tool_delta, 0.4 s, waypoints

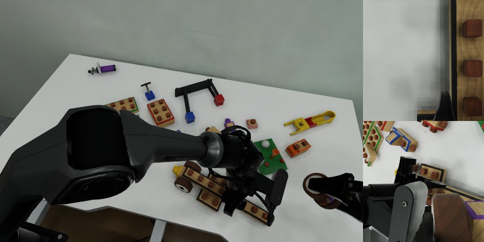R 295 468 147, -63 65 43, 66 74 -14, 75. L 145 579 171, 15 99 -8, -47 0 -88, 45. Camera 643, 0 82 57, 100 0 0

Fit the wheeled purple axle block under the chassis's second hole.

R500500500500500500459 L498502539499499499501
